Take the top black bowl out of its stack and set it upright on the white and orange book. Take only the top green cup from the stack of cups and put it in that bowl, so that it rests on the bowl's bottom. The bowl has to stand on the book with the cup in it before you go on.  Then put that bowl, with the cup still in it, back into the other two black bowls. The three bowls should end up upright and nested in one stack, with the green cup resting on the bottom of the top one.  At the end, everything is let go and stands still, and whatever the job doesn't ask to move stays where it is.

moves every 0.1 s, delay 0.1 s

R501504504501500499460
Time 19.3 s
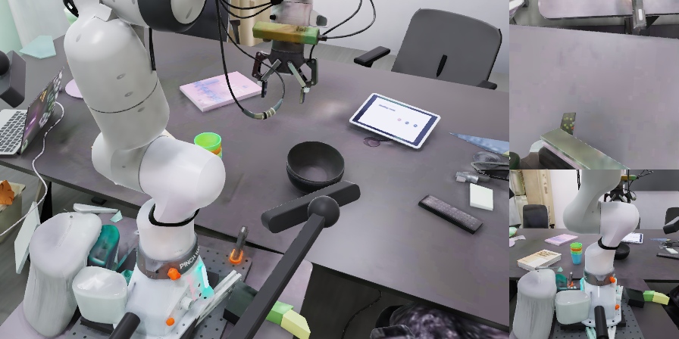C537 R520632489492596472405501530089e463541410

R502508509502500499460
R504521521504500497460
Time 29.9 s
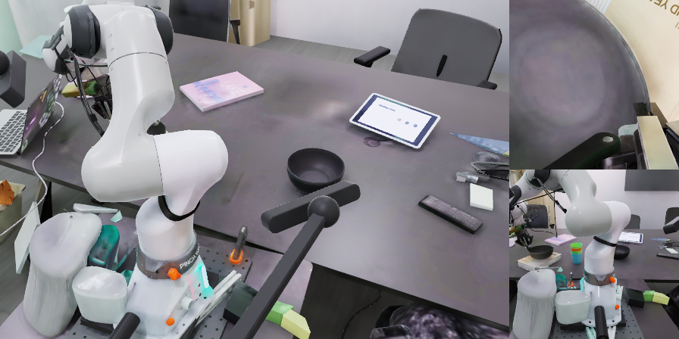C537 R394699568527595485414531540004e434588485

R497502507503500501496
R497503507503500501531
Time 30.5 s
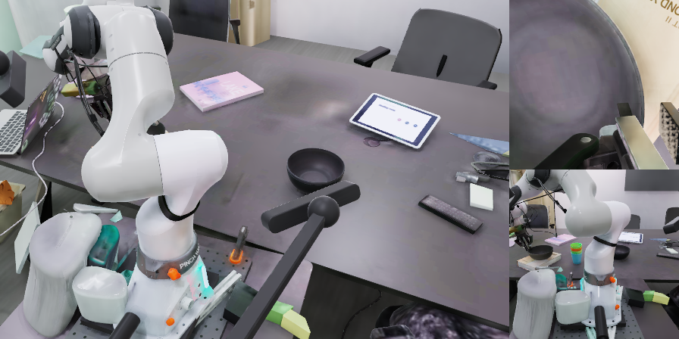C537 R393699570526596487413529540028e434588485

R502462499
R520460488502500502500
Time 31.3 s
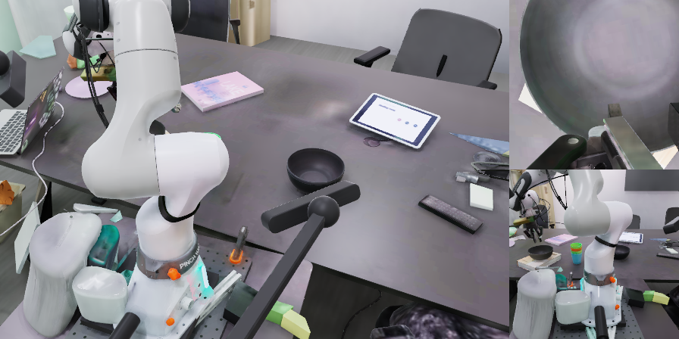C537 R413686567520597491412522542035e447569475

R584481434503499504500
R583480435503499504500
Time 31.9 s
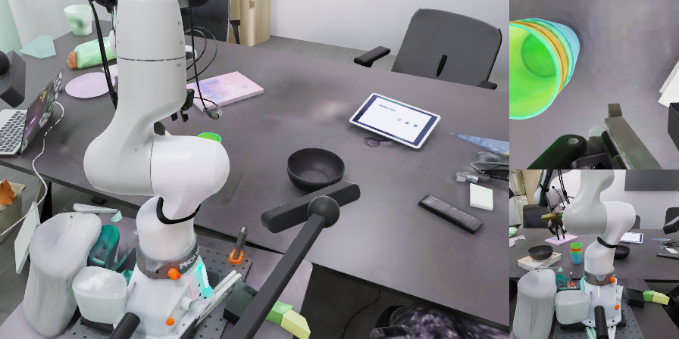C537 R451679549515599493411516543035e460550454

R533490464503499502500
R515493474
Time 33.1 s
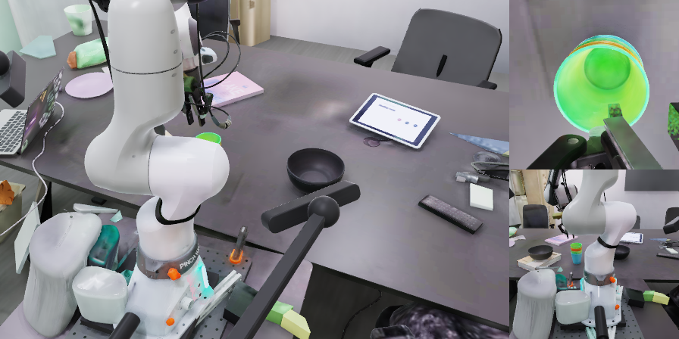C537 R462676538513599496410513542035e462545442

R500501502
R500501502
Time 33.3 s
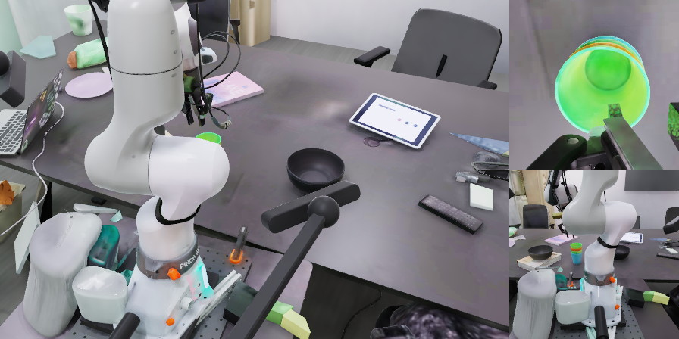C537 R462676538513599496410513542035e462545441

R500501502
R500501502
R500501502
R500501502
R500501502
R500501502
R499506503
R499511503
R498523504498500500500
R497534504
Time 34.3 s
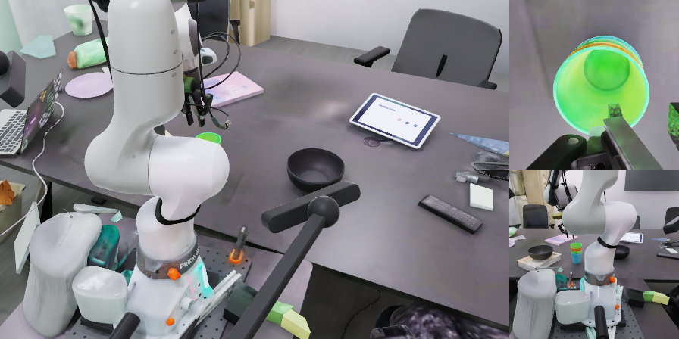C537 R462677538513599496410513542035e462545442

R498535504
R499532505
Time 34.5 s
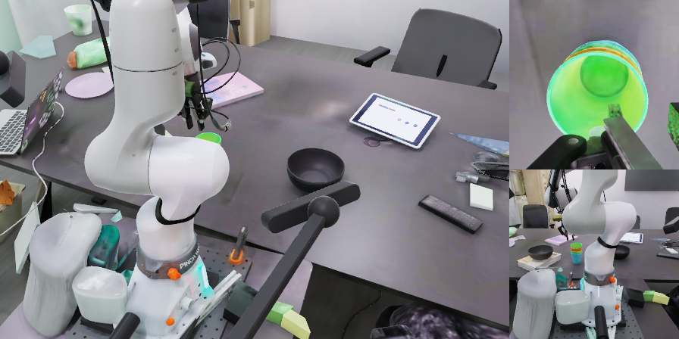C537 R461681538512599495410513542035e462546445

R501525505
R503518505
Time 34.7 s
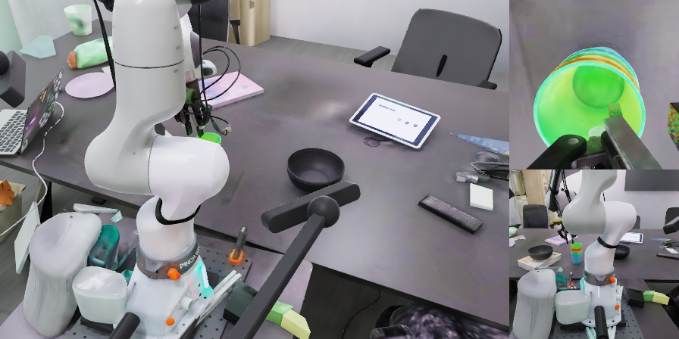C537 R460686537511599494410512541035e462547448

R504511505
R505506505500502497500
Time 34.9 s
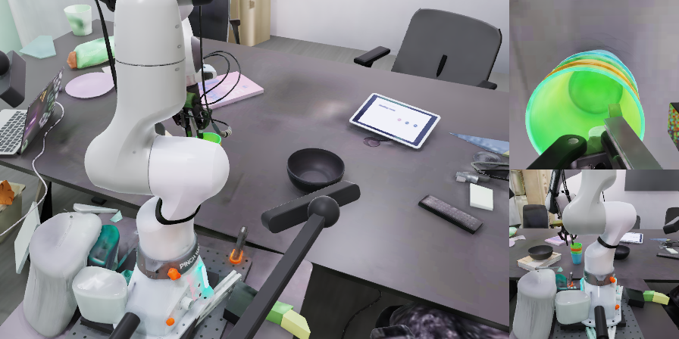C537 R460688537510599494409512541035e463548450

R504503505500502497500
R504502505500502497500
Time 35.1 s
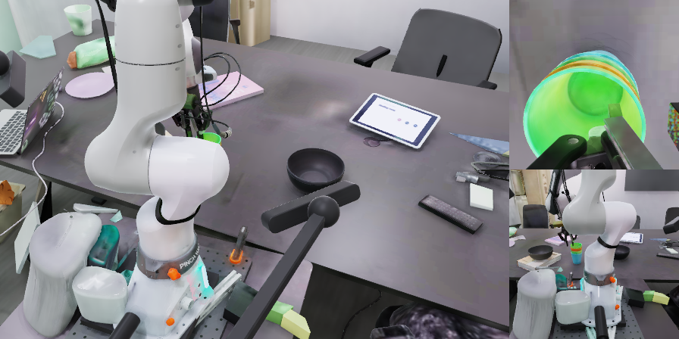C537 R460689538510599494409512541035e463549451

R504502504500502497465
R504502503500502497465
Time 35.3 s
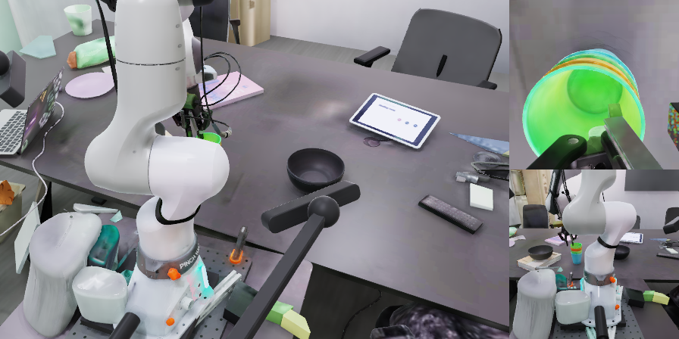C537 R460689538510599494410512541034e463549451

R503502502500501497468
R502502501499501498478
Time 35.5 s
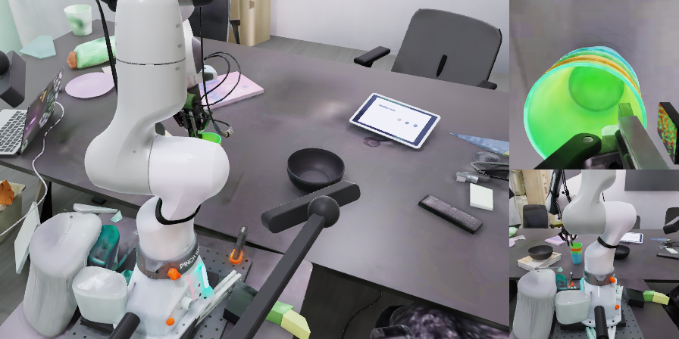C537 R461689538511599494410513542018e463549451

R501501501499500499487
hold
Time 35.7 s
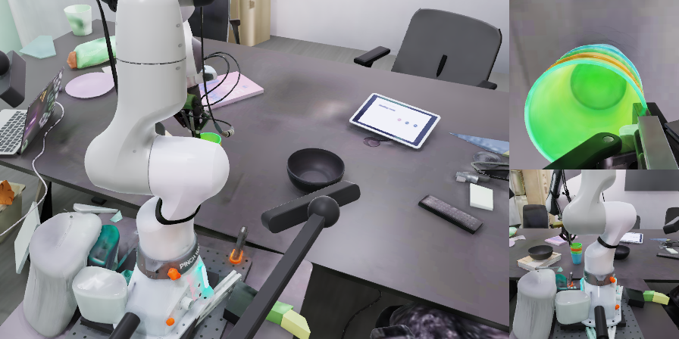C537 R461690539512599494410513542004e463549452

R500493497
R500487495
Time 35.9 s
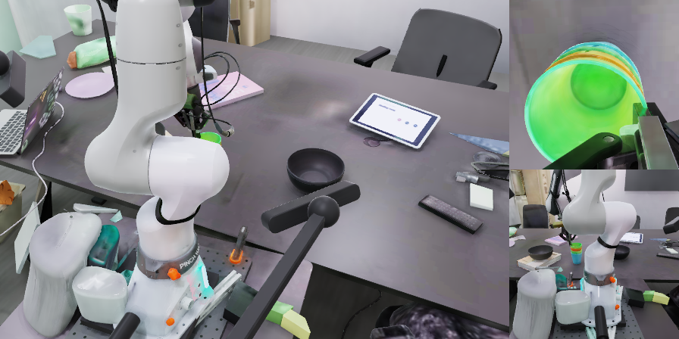C537 R461690539512599494410514542003e463549452

R500477494
R500467493
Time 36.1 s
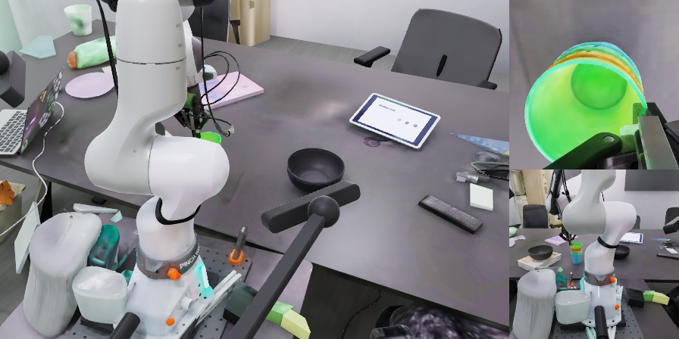C537 R461689539513599494410514542003e463549452

R499450492
R498437492
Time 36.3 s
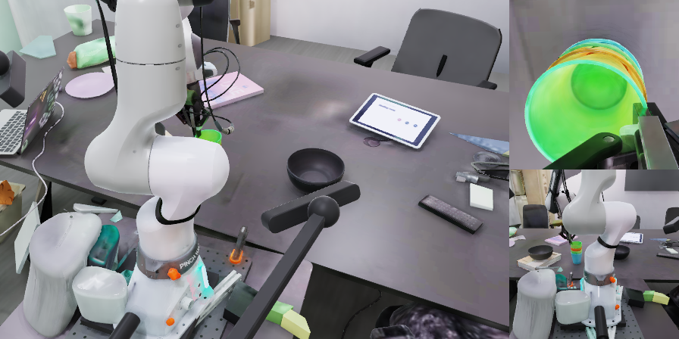C537 R462686540514599494411515542003e463548450

R491432494
R484434495
